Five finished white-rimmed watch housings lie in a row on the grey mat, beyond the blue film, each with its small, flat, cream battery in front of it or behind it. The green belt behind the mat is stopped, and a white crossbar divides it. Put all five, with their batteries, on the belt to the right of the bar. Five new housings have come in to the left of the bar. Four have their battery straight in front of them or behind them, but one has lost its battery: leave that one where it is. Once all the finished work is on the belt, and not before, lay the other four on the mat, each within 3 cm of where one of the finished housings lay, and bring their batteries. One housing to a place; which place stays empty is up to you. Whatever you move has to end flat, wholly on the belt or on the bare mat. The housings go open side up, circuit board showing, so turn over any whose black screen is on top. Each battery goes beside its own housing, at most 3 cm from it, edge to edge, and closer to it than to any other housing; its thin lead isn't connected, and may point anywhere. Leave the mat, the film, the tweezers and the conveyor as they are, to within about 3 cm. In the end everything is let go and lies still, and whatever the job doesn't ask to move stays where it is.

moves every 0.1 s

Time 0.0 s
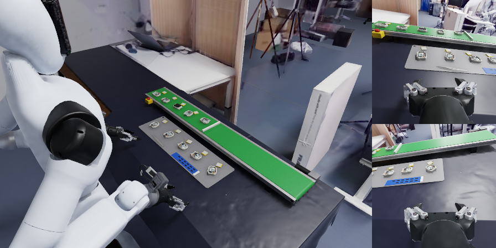C534 R496703419551566555564513425090e414644301 L437703514573552544559482421090e306652433

R507500507498496500473
R514499515497491500473
R531496528495483499481e593518495
R541497537492478499500e652494491
R552496541489474496500
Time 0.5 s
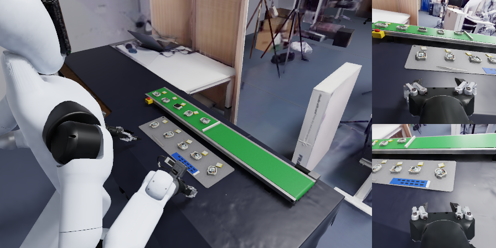C534 R507702433533572561582509444064e452645302 L437703514573552544559482421090e306652433

R550498542489473497500
R551498540489475497500
R550500538489475497500e598440552
R543500531491479498500e573447548
R542499522492484498500e555454543
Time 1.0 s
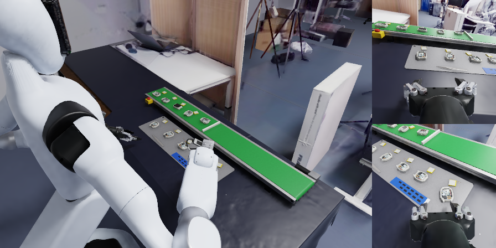C534 R522702452510580559598503479064e501625318 L437703514573552544559482421090e306652433

R533498510494491498500e532470526
R519499501497498498500e511487510
R502502500
hold
hold
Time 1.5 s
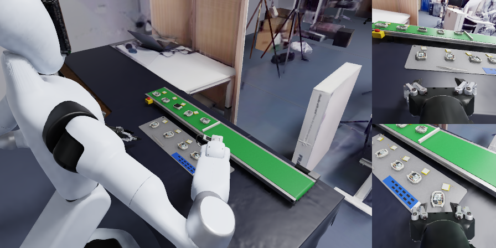C534 R529702453509582556599500484064e508619325 L437703514573552544559482421090e306652433

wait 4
R501507507
R502514515500501500500
R502516516
R502515512500502500500e508501515
R502510505500502500490e508492509
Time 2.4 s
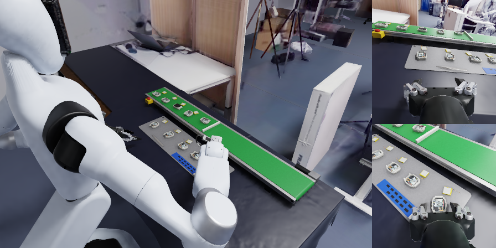C534 R529707459510582557598500482062e511622330 L437703514573552544559482421090e306652433

R501505500499500499490
R501501499500500499466
R501501499500500500471
R500501499500500500480
R500501499500500500486
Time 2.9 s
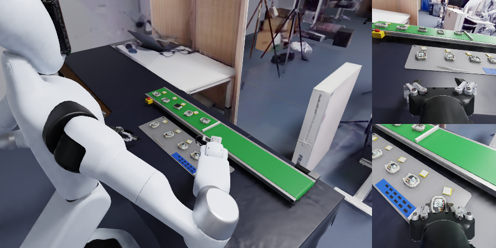C534 R530708460511582557598500482041e512620331 L437703514573552544559482421090e306652433

R500501499500500500486
R500501499500500500486
R500491499
R500482499
R501474502e505482498
R501471504e506479500
R500483502
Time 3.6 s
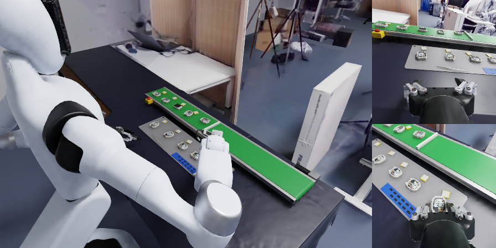C534 R530699459511582557598500481041e513614330 L437703514573552544559482421090e306652433

R499494502
hold
R500498501
R500498501
R499498501
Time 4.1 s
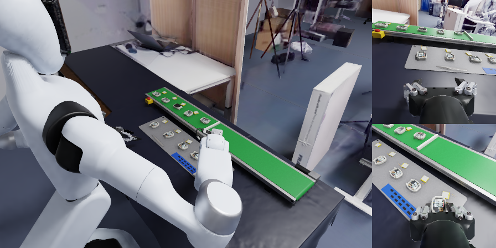C534 R530699459511582557598500482041e513614330 L437703514573552544559482421090e306652433

hold
hold
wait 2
R504490500
R507480500500501500490
R527471500500505500490
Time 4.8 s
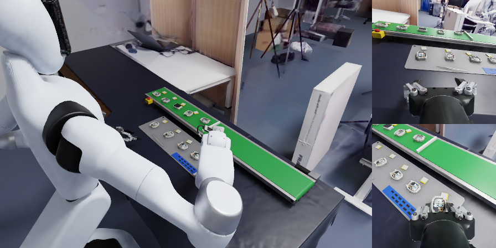C534 R531694459511582556598501480041e513611330 L437703514573552544559482421090e306652433

R545468498500509500490e508469504
R564477494500513498490
R570487492500514498490
R569496492500514500490
R570498493500514500490
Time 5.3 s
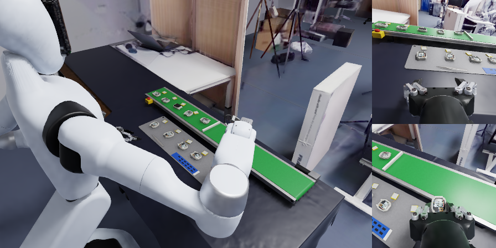C534 R562685457524582553591500459041e517604334 L437703514573552544559482421090e306652433

R570501493500514500490e510492522
R569502493500514500490e511492525
R570505492499514500490
R569509492499514500490
R554515493500511500490
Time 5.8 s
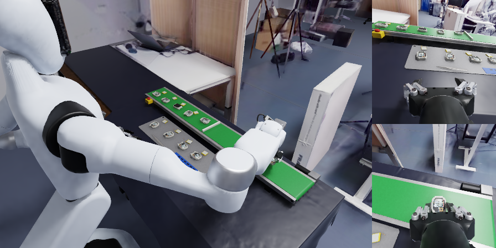C534 R595687455535582546580500439041e521602347 L437703514573552544559482421090e306652433

R540521493500508500490
R520522495499505500490e504498518
R507518498e503493512
R502509498499500500519
R502503499500500500519
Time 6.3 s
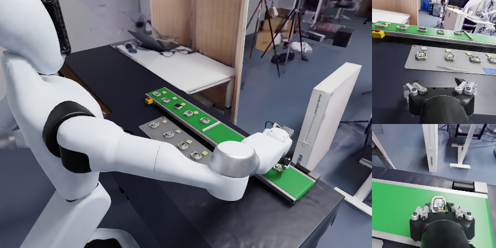C534 R603695453537582543576500435049e523602353 L437703514573552544559482421090e306652433

R502500500500500500515
Re501495502
hold
hold
hold
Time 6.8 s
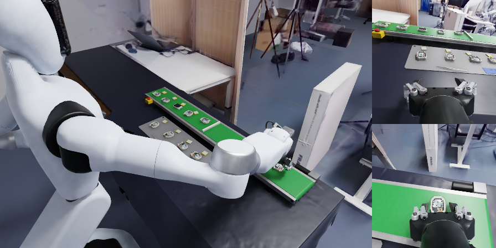C534 R603695453537582543576500435058e523601354 L437703514573552544559482421090e306652433

hold
hold
hold
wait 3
R498489500
R495479501
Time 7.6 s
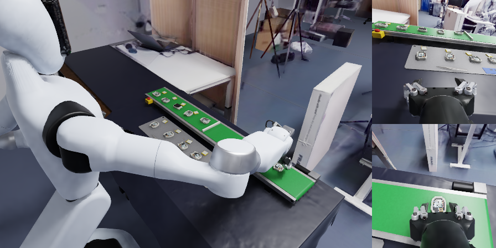C534 R602693453537582543576500435058e523600353 L437703514573552544559482421090e306652433

R472476505501497499500
R448480510501494499500
R430489514500491501489e494485475
R426493516500491501489e494486481
R427498513500491500492
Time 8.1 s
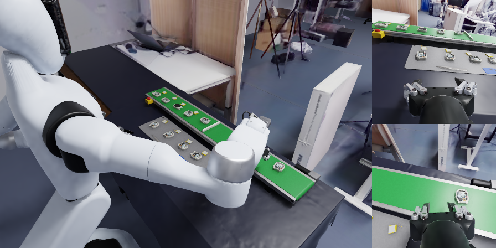C534 R576685458533582547582500443049e520595343 L437703514573552544559482421090e306652433

R425502511500491500500
R426506512500492500500
R426511512500492501500
R434526509500492501500
R443537507499493501500
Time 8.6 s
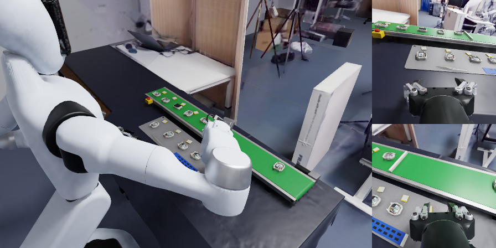C534 R543692463527581552589500453048e519597340 L437703514573552544559482421090e306652433

R463539502498496501500
R481532501
R496518498
R499508497
hold
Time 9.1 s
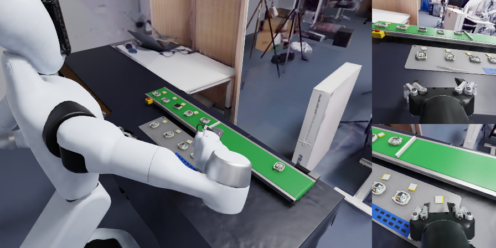C534 R535702464525582551590500456048e520601344 L437703514573552544559482421090e306652433

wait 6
R504507506
R507514512
R507516514
R507514511
R504509506500500500490
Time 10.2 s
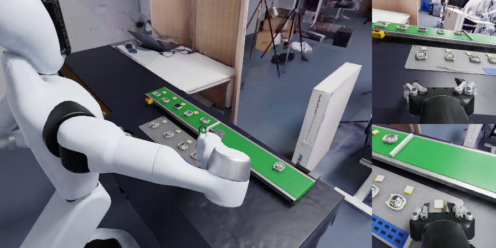C534 R539708468526582551590499456047e522603349 L437703514573552544559482421090e306652433

R501505502500500500490
R499502500500499500466
R498501500500499501471
R499501500500500501480
R500501500500500500486
